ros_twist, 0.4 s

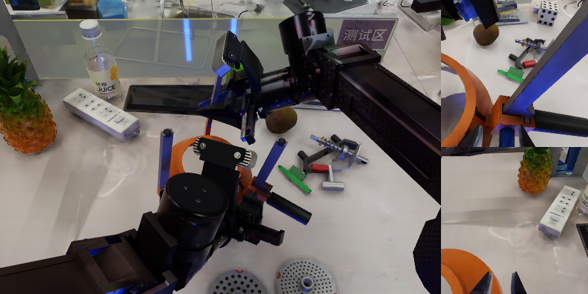R 500 -8 193, 11 90 -42, 99 -12 -1, 14. L 365 -62 155, 76 -48 -45, -47 -87 13, 25. Camera 71 -26 604, 65 -1 -76, -1 -100 0

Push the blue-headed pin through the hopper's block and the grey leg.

right_twist: {linear: {x: 0.006, y: -0.058, z: 0.001}, angular: {x: -0.18, y: 0.18, z: -0.23}}
right_gripper: {position: 0.000}
left_twist: {linear: {x: -0.058, y: 0.029, z: 0.073}, angular: {x: 0.31, y: -0.14, z: -0.04}}
left_gripper: {position: 0.027}
